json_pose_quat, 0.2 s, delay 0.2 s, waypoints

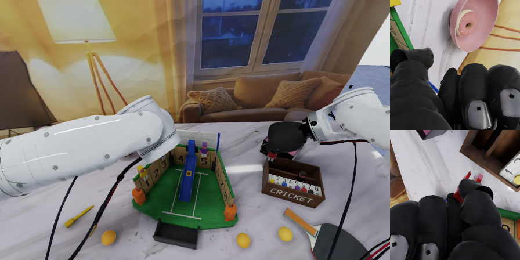R 548 -265 160, 22 -15 -96, -53 -85 1, 12, tips -50 -119 188, -40 -138 195, -50 -116 104, -25 -109 113, -14 -106 107. L 546 132 221, 10 39 -92, 99 -4 9, 30, tips -22 118 209, -9 146 209, -23 116 122, -2 109 119, 11 106 111. Camera 164 -9 619, 72 1 -69, 0 -100 -2
{"right": {"position": [0.548, -0.265, 0.160], "rotation": [0.040, 0.953, -0.273, 0.128], "gripper": 0.012, "thumb": [-0.050, -0.119, 0.188], "index": [-0.040, -0.138, 0.195], "middle": [-0.050, -0.116, 0.104], "ring": [-0.025, -0.109, 0.113], "little": [-0.014, -0.106, 0.107]}, "left": {"position": [0.546, 0.132, 0.221], "rotation": [0.105, -0.699, -0.685, -0.175], "gripper": 0.030, "thumb": [-0.022, 0.118, 0.209], "index": [-0.009, 0.146, 0.209], "middle": [-0.023, 0.116, 0.122], "ring": [-0.002, 0.109, 0.119], "little": [0.011, 0.106, 0.111]}}

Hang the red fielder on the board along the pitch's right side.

{"right": {"position": [0.555, -0.216, 0.180], "rotation": [0.037, 0.938, -0.311, 0.149], "gripper": 0.000}, "left": {"rotation": [0.106, -0.700, -0.685, -0.173], "gripper": 0.032, "thumb": [-0.022, 0.119, 0.208], "index": [-0.009, 0.145, 0.208]}}
